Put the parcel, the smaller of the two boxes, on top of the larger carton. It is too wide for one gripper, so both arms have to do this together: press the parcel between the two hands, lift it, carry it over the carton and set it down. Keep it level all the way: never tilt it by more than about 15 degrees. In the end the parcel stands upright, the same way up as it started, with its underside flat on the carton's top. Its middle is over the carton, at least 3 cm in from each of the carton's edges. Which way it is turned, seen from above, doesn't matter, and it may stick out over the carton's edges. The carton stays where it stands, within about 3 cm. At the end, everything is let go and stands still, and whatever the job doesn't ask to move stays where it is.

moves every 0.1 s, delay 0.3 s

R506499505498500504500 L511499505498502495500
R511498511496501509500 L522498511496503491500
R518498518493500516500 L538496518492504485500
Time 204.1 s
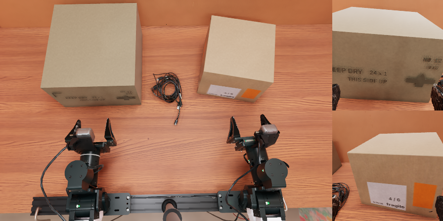C571 R566680307489505599599510511092 L445684306498510600600492503093

R520495522492497521500 L545489523491502480500
R523488525493495526500 L553478528492499477500
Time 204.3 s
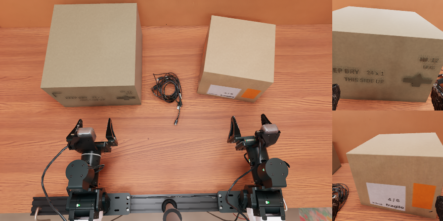C571 R568680308490505599599511509092 L448684307501511599600491500093

R521482528495492529500 L557474531492496476500
R521482530496491531500 L560477534492494474500
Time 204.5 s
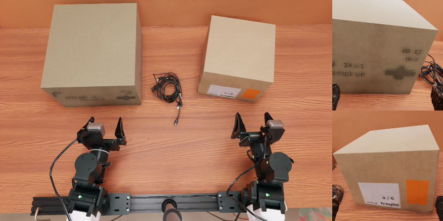C571 R573683311493510599598519505092 L457687309510519598599484493093

R522484531497490531500 L561477537494492473500
R524485531498490531500 L562482542494492470500
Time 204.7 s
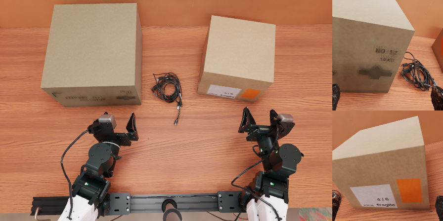C571 R579683315494515599595532501092 L468686313516525595596475491093

R525487531498490531500 L563486545494493468500
R525491532498490532500 L560492551494494466500
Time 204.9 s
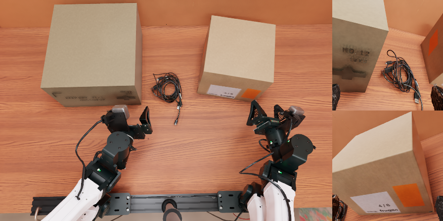C571 R584682320490517598588547501092 L480686318519531593593465493093

R525492533499490531500 L558497554493495464500
R525498534498491531500 L553503557493498462500
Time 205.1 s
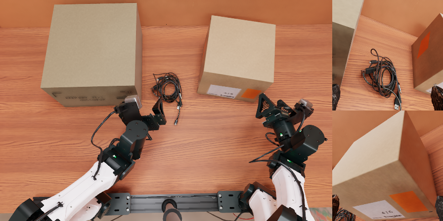C571 R589683325485519597579561500092 L490686324520533592588453497093

R524502535497491531500 L549506559493501461500
R522507537496492532500 L542510560494503461500
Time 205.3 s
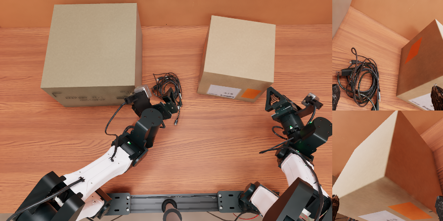C571 R595683330479517596568573501092 L500686333522534592580440503093

R521511538495492532500 L537513561494505462500
R517518540493492532500 L535516560493509463500
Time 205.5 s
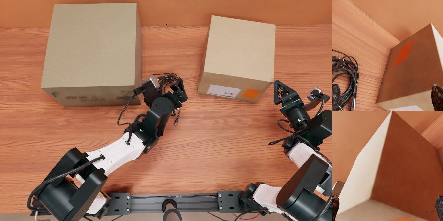C571 R599684336474515595556583502092 L509689342527533591568427506093

R514523541492492531500 L535518558493512464500
R506526542492493529500 L535517552494514466500
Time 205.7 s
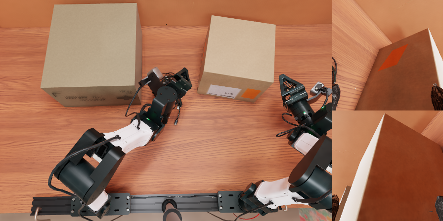C571 R603687342469513594542591502092 L514692352532529590553416509093

R499528543492493527500 L535517546494515469500
R491524538493493522500 L531514535494515475500
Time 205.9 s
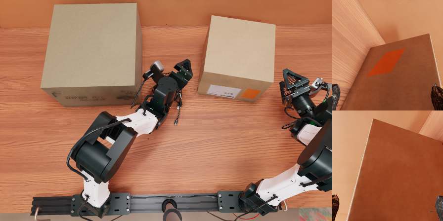C571 R607691349464511593527596499092 L519696362539526588537408510093

R490520532494494517500 L527509528495514480500
R494509520497496510500 L519500517498510486500
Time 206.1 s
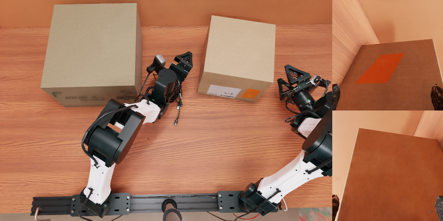C571 R609696355461509591513599496092 L523700371547521585522403512093

R497501512500498505500 L512494509500507491500
R500497507 L507493505501504495500
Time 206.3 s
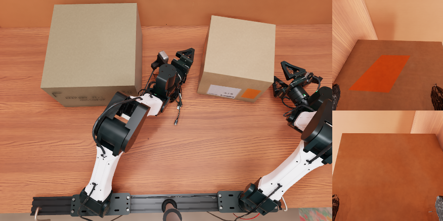C571 R607702361457509590502600491092 L527704376555519581511402515093

R500497506 L504493506502503497500
R500498506 L503493507502502497500
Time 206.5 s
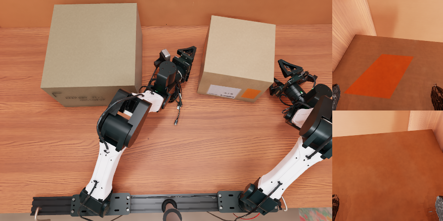C571 R606704363455509589496599488092 L530706378559517579506402517093

R500498506 L502494507503501498500
R499499505 L501496505
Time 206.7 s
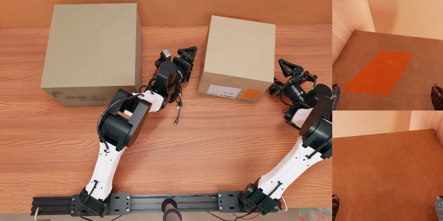C571 R606703363455508589495599488092 L531705378561517577505402518093

R499500503 L500501503
L500502502
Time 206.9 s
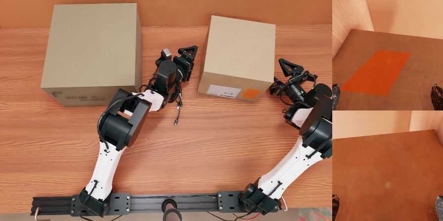C571 R607703364455508589495599489092 L531704379562515577504401516093

L500500501
hold
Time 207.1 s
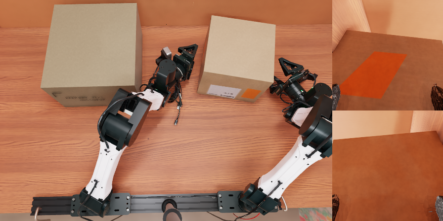C571 R606703365455507589495599490092 L531704379562514577503401515093

hold
hold
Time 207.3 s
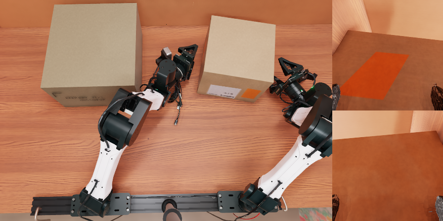C571 R606703365455507589495599490092 L531704380562514577503401516093

R491498504 L509497501500507499500
R483496508 L519495501500513498500
R477497508500499500500 L525497497499517498500
R477497505500499500500 L528503490498518498500
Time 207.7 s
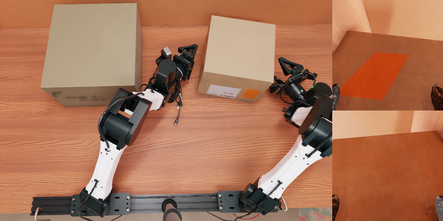C571 R606703365454507589495599490092 L532704380563513577503401515093

R473498498499494501500 L538504475498521499500
R461500493498488502500 L547503462498523499500
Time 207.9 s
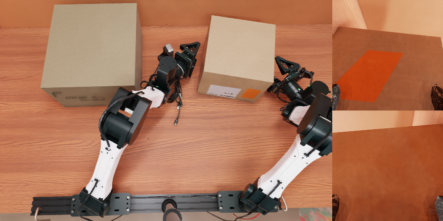C571 R602703366451507587496599490092 L534702381567511573502401514093

R444496489500479502500 L555491450500526498500
R427491484501471502500 L570480435503533496500
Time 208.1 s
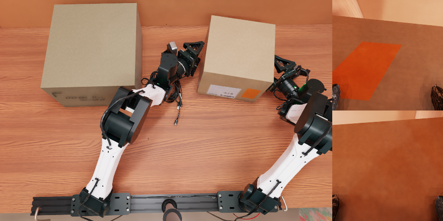C571 R600702367451506587496600491092 L538701380573510567502401513093

R424481483504469500500 L575460431507535494500
R420470482507466498500 L580440426511538492500
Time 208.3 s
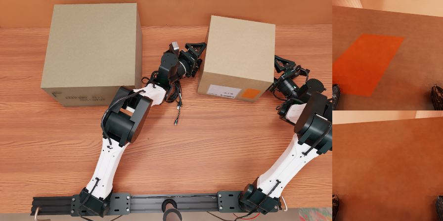C571 R599702368451506587496600491092 L539701380576510565502401514093

R421458482507466498500 L578426426512537492500
R421446482508465498500 L576413426513537491500
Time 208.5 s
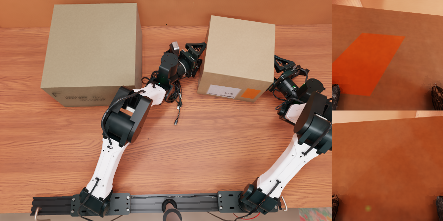C571 R599702368451506587496600491092 L539701379576510564502401514093

R421427482509464498500 L574396424513537491500
R421409482510463497500 L573380422514536491500
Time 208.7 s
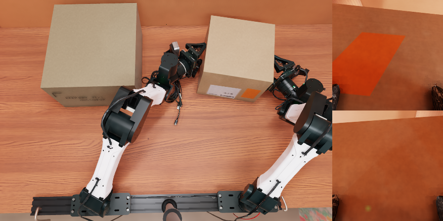C571 R599702368451506587497600491092 L540701379576510564502401514093

R421386482513462496500 L571360420516536490500
R420365483518461495500 L570344419518536489500
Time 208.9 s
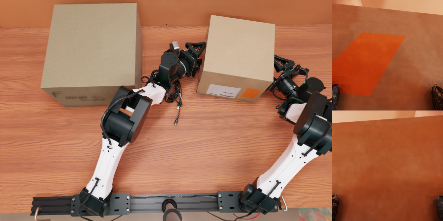C571 R598702368450508586496599488092 L539701380576512564502401516093

R417352482522460495500 L565333419520535488500
R413347479523460494500 L560332417521535488500
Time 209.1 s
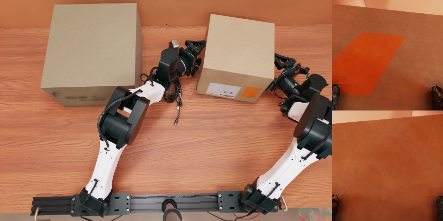C571 R598698368450512586493598482092 L539698379576516563503402521093

R403351473522459494500 L550341417519534488500
R395357468521459494500 L542351417518534489500
